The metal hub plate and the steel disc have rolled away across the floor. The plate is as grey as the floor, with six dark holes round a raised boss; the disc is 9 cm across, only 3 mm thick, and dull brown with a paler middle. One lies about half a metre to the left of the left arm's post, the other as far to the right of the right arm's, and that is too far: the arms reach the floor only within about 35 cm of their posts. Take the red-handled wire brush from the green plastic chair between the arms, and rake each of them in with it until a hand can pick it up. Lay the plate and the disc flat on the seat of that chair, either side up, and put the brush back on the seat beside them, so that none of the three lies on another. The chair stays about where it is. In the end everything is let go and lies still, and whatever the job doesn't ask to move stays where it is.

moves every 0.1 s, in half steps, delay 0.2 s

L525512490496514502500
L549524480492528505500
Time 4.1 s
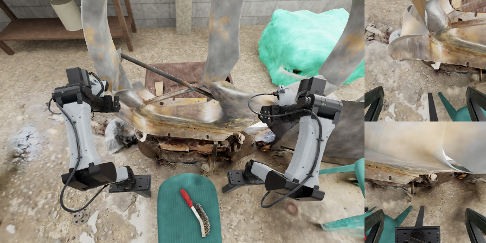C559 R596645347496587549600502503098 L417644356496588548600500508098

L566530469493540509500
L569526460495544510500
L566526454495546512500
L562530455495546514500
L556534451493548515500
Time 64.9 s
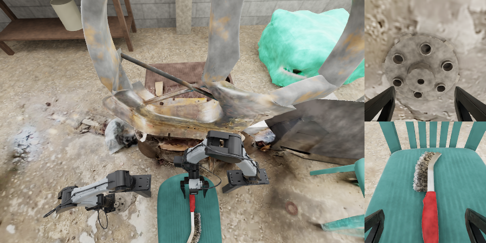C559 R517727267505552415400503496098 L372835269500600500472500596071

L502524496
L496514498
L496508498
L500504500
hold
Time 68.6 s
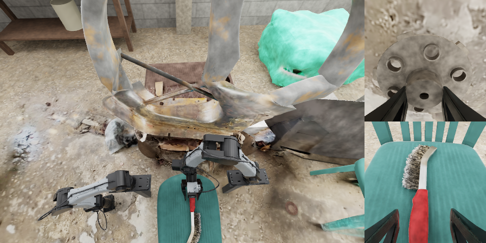C559 R512736264502555416400497496062 L374828268502600500469500595042

R517550491495506486500
R513532493495506490500
R503512494496504496500
R503504494496504496500
R506504496496502496500
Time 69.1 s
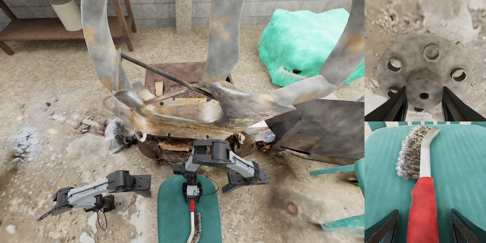C559 R514746263502554416400502499062 L374828268502600500469500595042

R506504496
R506504496496502498460
R504504498498502498460
R506504498498502498460
R506504498500502498470
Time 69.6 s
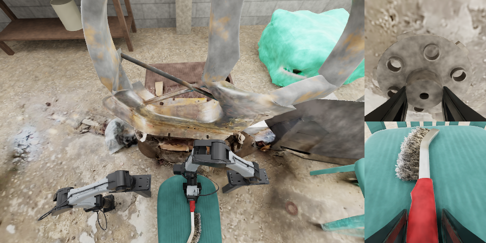C559 R514746263502553415400503499037 L374828268502600500469500595042

R506504498500500498470
R506504500500500498470
R506484500
R506464500
R504424500
R500386500
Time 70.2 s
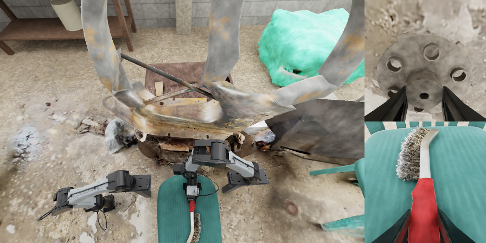C559 R514746263502553415400503500031 L374828268502600500469500595042

R480398500499500510490
R476434498497500514490
R490468497497500506490
R494474497
R492474499496502504490
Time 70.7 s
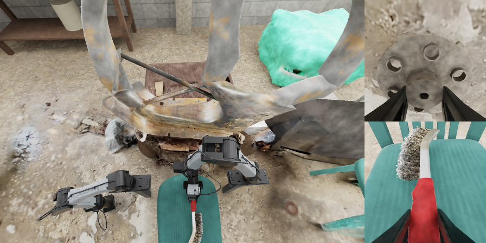C559 R515735263503554416400505499031 L374828268502600500469500595042

R492474499496502504490
R490474499497502506490
R492478499496502504490
R498486496
R500494498
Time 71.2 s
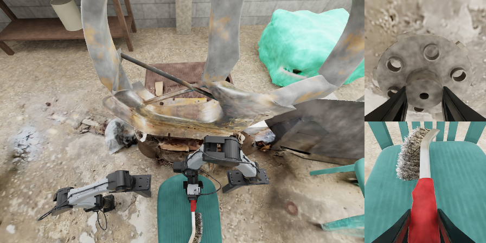C559 R514732263502554416400503499031 L374828268502600500469500595042

hold
hold
hold
hold
hold
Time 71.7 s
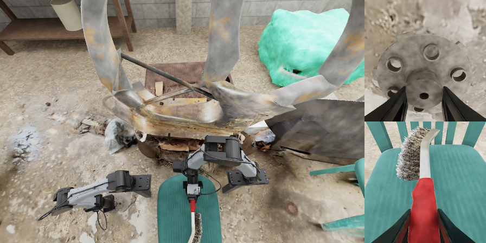C559 R514731263502553415400503500031 L374828268502600500469500595042

hold
R499486512506504500490 L484476505500502500490
R496474524514508497490 L469450511500504500490
R493464535520512496490 L451430512498506502490
R491482533518510497490 L455446510498506504490
R497488538520510494490 L459446515498506504490
R504490544521512490490 L474440522500506500490
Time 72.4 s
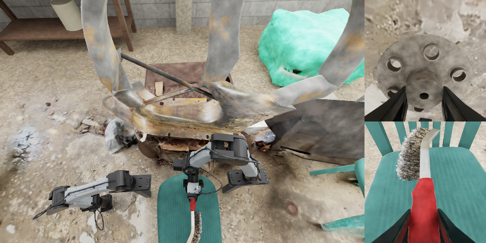C559 R513726264499556417400503503031 L370821269501600500470500596042

R500480552526514494490 L476428530500508498490
R501476556526514494490 L471422533500508500490
R507478556527514492490 L464418531498508502490
R509480555527516492490 L469416533498508502490
R509480555528516494490 L479416534500508502490
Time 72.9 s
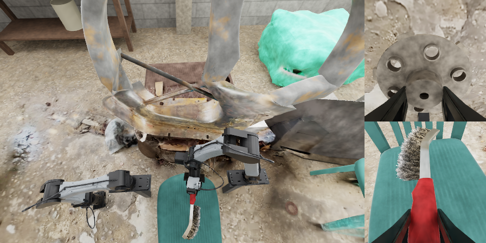C559 R514719272495565424401508513031 L363805273499600500476500597042

R513480557527516492490 L487418535500508502490
R517482557527516490490 L489418537500506500490
R519482557527518490490 L493418541500508500490
R521482554527518492490 L495418543498508502490
R523482554527518492490 L499418542498508504490
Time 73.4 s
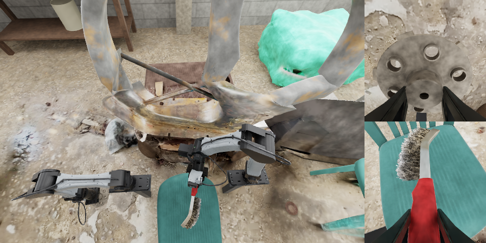C559 R516712281490574434404509525031 L360788279498600500481500598042

R527482554527518490490 L505420542500508502490
R529484554527518488490 L507420540500508502490
R531484554527518488490 L509420539500508502490
R531484554527520490490 L510420543500508502490
R533484556527520490490 L512420543500508502490
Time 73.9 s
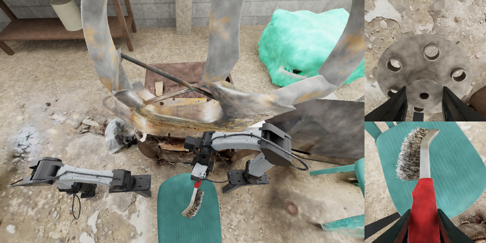C559 R522705289486582445408510537031 L361771286495600500488500599042

R534484553527520490490 L514422543500508504490
R536488553525520488490 L516422543500508504490
R538490553525522488490 L518424543500508504490
R541490555525522488490 L520424543500510504490
R543490555525522488490 L520424543500510504490
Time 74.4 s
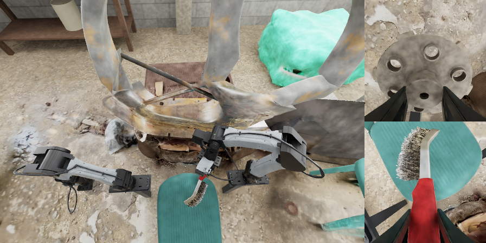C559 R527700296483588456413508549031 L363756293493600501494499600042

R542490553525524488490 L521424540500510504490
R544492553525524488490 L521424540500508504490
R546492552523524488490 L521424538500508504490
R548494552523524486490 L523424536500508504490
R548494552521524486490 L523424536500508504490
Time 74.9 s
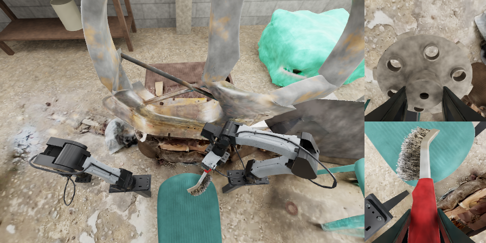C559 R536695305480593470423504564031 L368737302490600502502498600042

R550494552521526486490 L525424534502508504490
R552494552521526486490 L521422532502508506490
R554494550521526486490 L517420533503510508490
R556496548519528484490 L515416533503510508490
R556498546519528484490 L511412533505510510490
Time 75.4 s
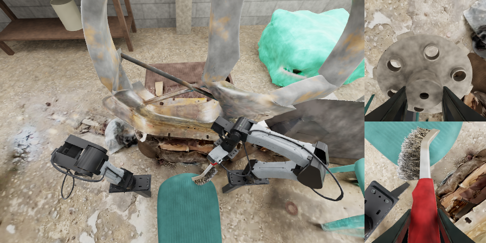C559 R545691312479596481435501576031 L376722307490599503509498600042

R558498543519528484490 L507408536505508512490
R566496545519532482490 L513408535505510512490
R574494546518538480490 L521410534505510512490
R562498541515530483490 L512430527505508510490
R567498539514532481490 L516434527505508510490
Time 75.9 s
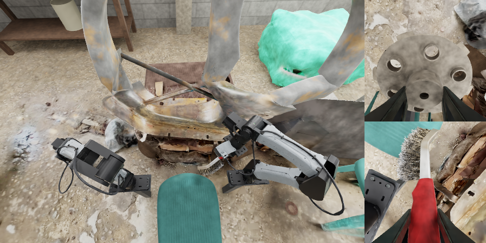C559 R556689318480598493454497589031 L384707311489599505517497599042

R577498538512538479490 L524432528505510508490
R589496535512544479490 L539426529507514507490
R591498533512544477490 L541424531507514509490
R590498525510544477490 L547428530509516507490
R590500521506542477490 L551434530509518507490
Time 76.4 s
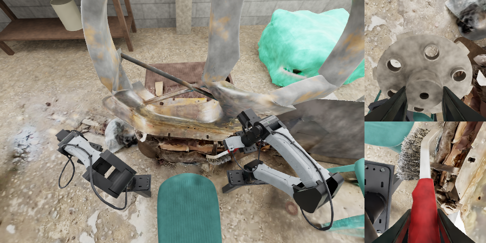C559 R567687323484599503479493598031 L392697314488599508524495597042

R592500515504544478490 L554438528508520505490
R589502509500542480490 L560442525508522503490
R589502503498542480490 L564446525508524503490
R586502499497540482490 L566450525508526501490
R586504493495540482490 L568456522508530501490
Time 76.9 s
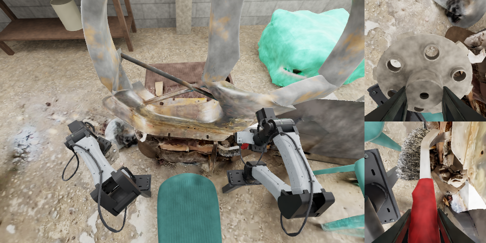C559 R584686326493599512519489598031 L408687317489599513543493590042

R583504487493540485490 L572460520508532499490
R579506483493540485490 L576466518508534497490
R577506480491540487490 L576468518508534495490
R574508478491542487490 L578472516506536496490
R574510476491542489490 L581478513503536494490
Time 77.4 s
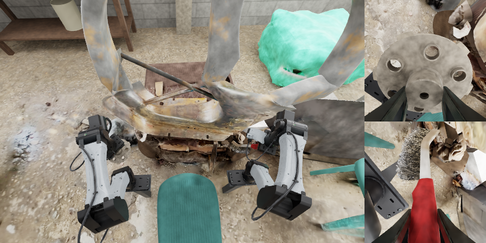C559 R598686324500599514551488585031 L425682319495598520566488574042

R574512476491544489490 L583482509502536494490
R574514476491544491490 L583484505502534494490
R570516474489544491490 L580488501500534494490
R570516472489544493490 L580490499498532494490
R568518468489546493490 L582496497498532496490
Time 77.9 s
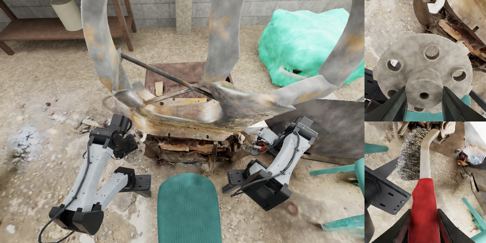C559 R608687321505599514574487566031 L441682319505598520585486551042

R567518466491548493490 L586500495498532496490
R565520463491550493490 L583506489496528496490
R565522463492550495490 L579512481494526498490
R563524461492552497490 L576518476492526503490
R561524459492552497490 L574524470492526505490
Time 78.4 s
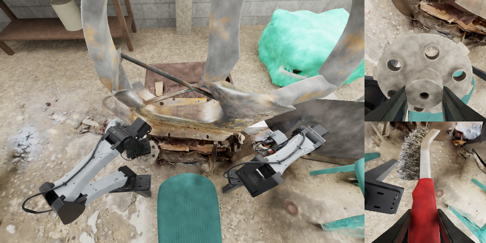C559 R621690317512598513592484535031 L460684316514598515596483523042

R559526457492552497490 L569532466491524507490
R559526457494554497490 L565538461493522507490
R557528455494554497490 L561542457493520509490
R555530455494556497490 L557546455493518511490
R552532454494556497490 L552546454493518511490
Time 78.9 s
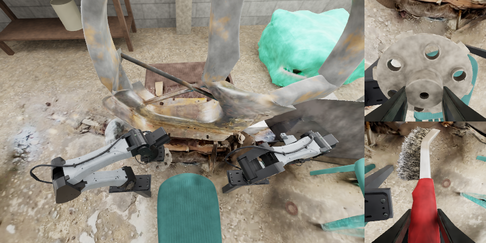C559 R630694312516598511598483505031 L474689309515599508599485504042

R552534454496556496490 L548550452495518512490
R550534452496556498490 L542554448495516512490
R548536454498556498490 L538558447497516512490
R543536456498552498490 L531560443497516514490
R539534459498550498490 L527562442497516514490
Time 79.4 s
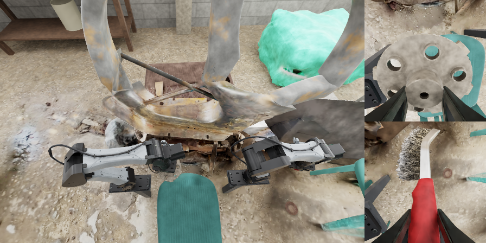C559 R641700306523597509593481467031 L486700298512599502599489487042

R531530463496542500490 L520554448499512514490
R529528467496540500490 L512556449501512512490
R529528467496538498490 L510562445501514512490
R529530465496540498490 L507568441501516514490
R521524468494532500490 L499552458501510514490
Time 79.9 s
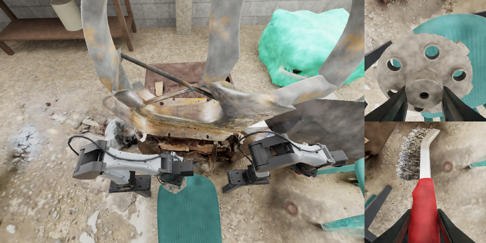C559 R647705303526596507582482446031 L492709288508600500597493476042

R521524468494532500490 L495554460501508512490
R525526466496534498490 L495562458503510510490
R529530463496538496490 L492578450503512512490
R519524468494530500490 L485560465503508514490
R520524470496530500490 L482564477505504512490
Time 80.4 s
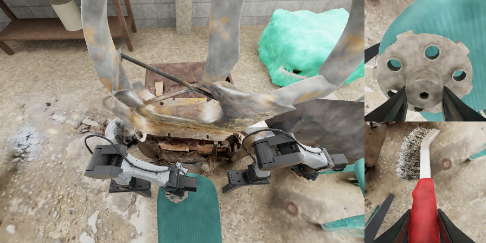C559 R651708300530595507570483431031 L494721278504600498594495467042

R523524468496532498490 L487570485505504508490
R523526466496532498490 L481576488505504510490
R519524468496530500490 L475570492505504512490
R523526466498534500490 L480552496505502510490
R527528466500538498490 L486540497505502508490
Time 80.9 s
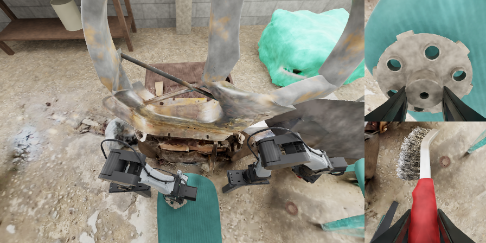C559 R655712298532594505557485419031 L493735273502600498593498463042

R525530466500538498490 L486532499504502506490
R516524471498528500490 L486524499504502506490
R514520473498524502490 L484520499505502508490
R516518473498524500490 L486518499505500508490
R520520474498524500490 L488518499504500506490
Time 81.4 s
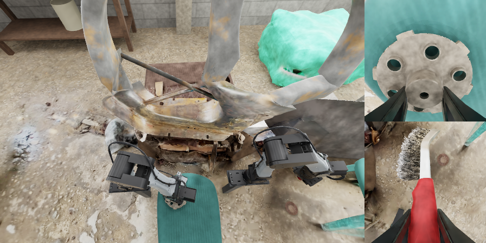C559 R658715295535594504542488410031 L492739273501600498593498463042

R520520474498524500490 L490518499504502506490
R518520474500524500490 L488518499504502506490
R518516476498520498490 L486518501505502508490
R512514479496514500490 L488514499504502506490
R508514481494510502490 L488514501504502506490
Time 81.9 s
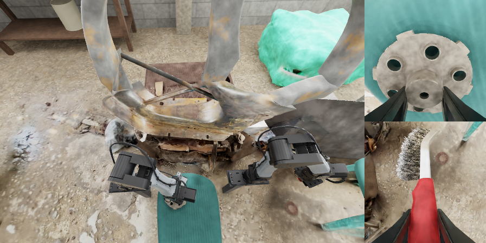C559 R660717294536593503531491405031 L492740273501600498593498463042

R506512481494508500490 L488512499504502506490
R508510481492506501490 L488512499504502506490
R508510481492506501490 L490510501504502506490
R508508481492506501490 L494506504
R506506481492504501490 L498502504
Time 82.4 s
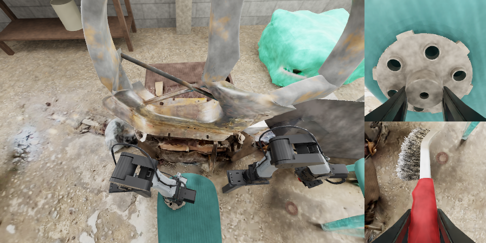C559 R661718293536593504528493404031 L491742273499600499593500462042

R507502483492504499490
R505498488494502498490
R503498494
R502498498
hold
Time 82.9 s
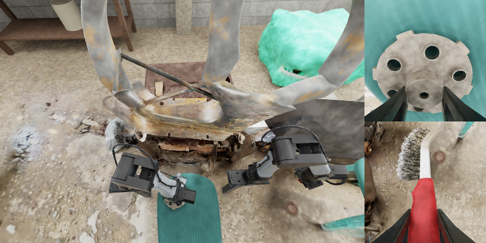C559 R661719291536593500526490404031 L491742273499600500593501462042

hold
hold
hold
R518506495508514497490 L502498500500500498532
R531514487514528495490 L502498500500500500532
R541522483520542494490 L502486500500500500528
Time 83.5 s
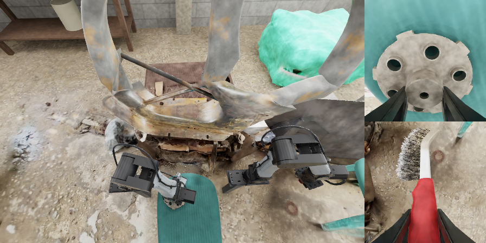C559 R662719291536593499525490404031 L491742273499600500593501462046

R545520482526548494490 L502470500
R547514486525546492490 L508442497
R547512488525542492490 L518418497497500492500
R542508493523536492490 L524414494497500488500
R542510493523534492490 L522412494497500488500
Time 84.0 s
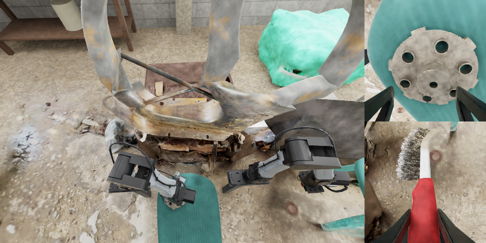C559 R669725285538592498498499400031 L488735274494600502592506462074

R541510491523532492490 L516412497497500492500
R543510490526532494490 L518408497497500492500
R532504495520522494490 L520436496497500490500
R536504495520522494490 L515440511497494486500
R542508493521526492490 L500436530497490488500
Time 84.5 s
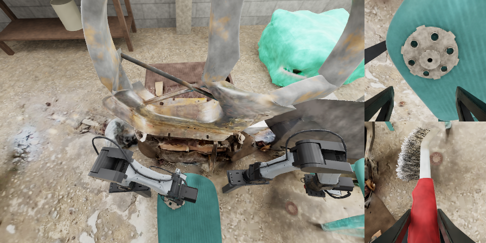C559 R674729282540592500480509402031 L490720273496600501592504462074

R547512488523530492490 L501422538497488484500
R549518486526532494490 L502418544496486480500
R553520484530534496490 L494420545499488482500
R547516486526530494490 L493438537499492484500
R553520484530532494490 L491440535499492484500
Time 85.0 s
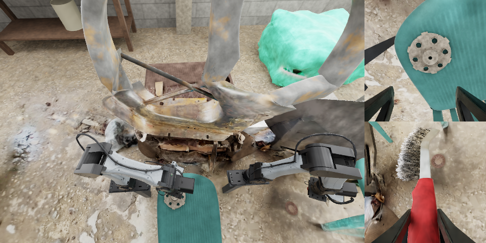C559 R682734278542591502461520410031 L487706280502600500596498471074

R560526479534536493490 L481438538499492486500
R568536472538538495490 L473432540501490484500
R566540471540538495490 L473432538501490482500
R566542472540536495490 L465438541503486484500
R566544474540536495490 L461442543503484484500
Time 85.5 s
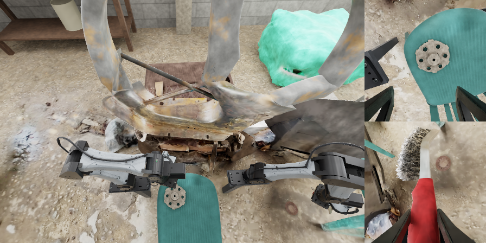C559 R692743272544589507442535427031 L481694287509600500597491479074

R562546475540534497490 L458448546505482486500
R560548475542532497490 L456452548505482486500
R556550473542530497490 L452458550507478487500
R550554474542530497490 L450462550507474489500
R544556474542528497490 L448470552507470491500
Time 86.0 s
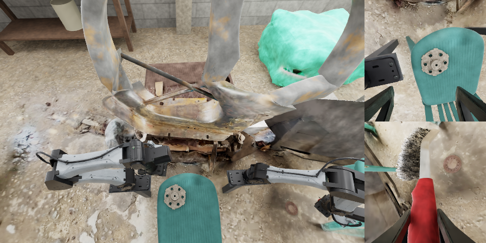C559 R703755264548587515428549451031 L471684297516599505599484497074

R540558475542528499490 L448474556509468493500
R536560475542526499490 L449484558508466497500
R530560477542526499490 L449488558508466499500
R520564480544526498490 L442490555508466501500
R515568483546526500490 L438492549508466501500
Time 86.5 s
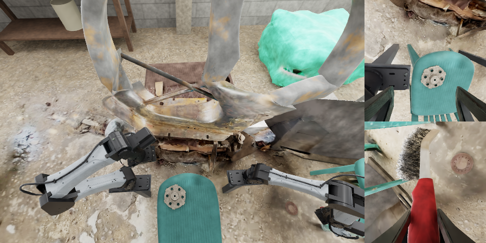C559 R711769256552582523421557478031 L459680309515598514595482526074

R509544493534518499490 L458492532506482502500
R508536495532516499490 L462492523504484502500
R510530495530514498490 L460492521504482502500
R512534495530512496490 L456492522504478502500
R500526500526510498490 L473492514504490502500
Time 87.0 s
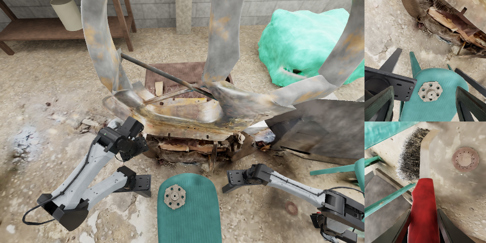C559 R713781251556578529419558501031 L448680317509598519586483548074

R496524504524508500490 L489492507
R500516504520506498490 L496492504
R504514504518504497490 L496494504
R500514504518504499490 L496494504
R498516504518504499490 L498494502
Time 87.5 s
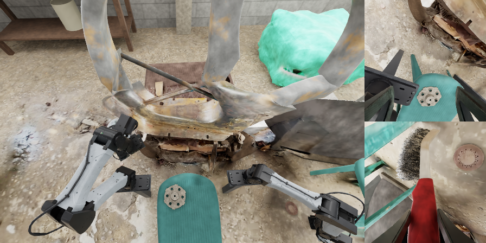C559 R713787249558575532419557512031 L445680319507598520584483552074

R498514504518504499490 L500496500
R498514504516504499490
R498512506516504499490
R499506508514502497490
R501502508512500497490
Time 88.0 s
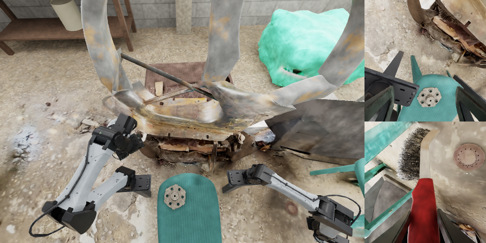C559 R712791248559574534419556519031 L445679319507598521584483551074

R501498508510498497490
R503496508508498495490
R503496508508496495490
R501496508508496497490
R501498508506498498490
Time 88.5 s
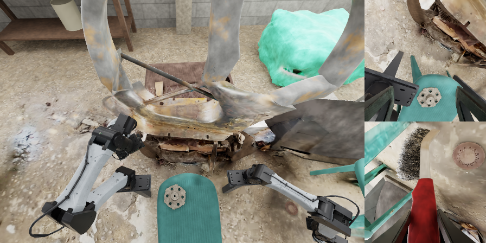C559 R712792248559573534420555521031 L444679319507597521584483551074

R498498506
R498500504
hold
hold
hold
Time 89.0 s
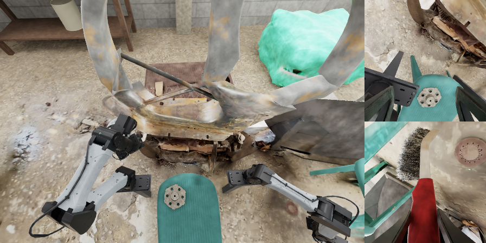C559 R713791249560571537420556522031 L444679319507597521584483551074

R498504500
hold
R507514515
R516522529500500502490
R521530538
R528532546
R530530550498498502490
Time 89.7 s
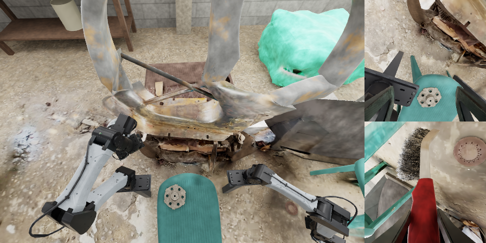C559 R712795251560571538420555524031 L444679319507597521584483551074

R530530544
R527528540496502502490
R527530538
R522534526
R517538513
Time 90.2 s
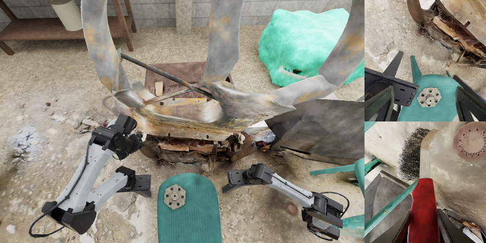C559 R716802261559571540419554523031 L444679319507597521584483551074

R506534503
R498528500
R492520501
R486520503
R476520506
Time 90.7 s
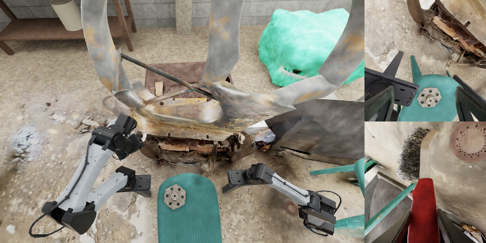C559 R716808263559570539420555524031 L444679319507597521584483551074

R468522507498502506490
R467520509499502508490
R469520509499502510490
R467518511499502512490
R463516511499502512490
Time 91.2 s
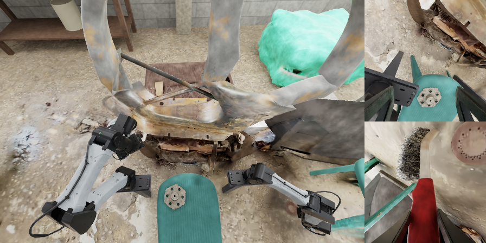C559 R715808264562568539422558522031 L444679319507597521584483551074

R459516511499502514490
R463514511501504514490
R469514511501504514490
R473512508501504514490
R475512508501504514490
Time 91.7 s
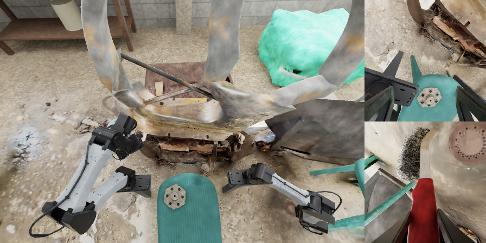C559 R713809265562568539422560520031 L444679319507597521584483551074

R475512508501504514490
R476512506501504514490
R476512506501504514490
R480512504501506514490
R484514501501506512490
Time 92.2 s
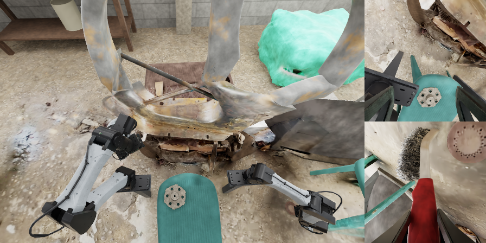C559 R712808265561569539422559520031 L444679319507597521584483551074

R484514501501506510490
R486514501501504508490
R488512499501504508490
R490510499498504506490
R490512499498504506490
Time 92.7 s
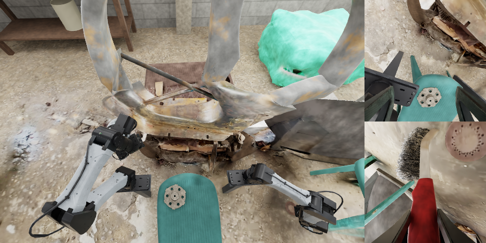C559 R712808265561569539421558521031 L444679319507597521584483551074

R490512499
R492512499
R492512499
R486512503
R481514508
R477514510
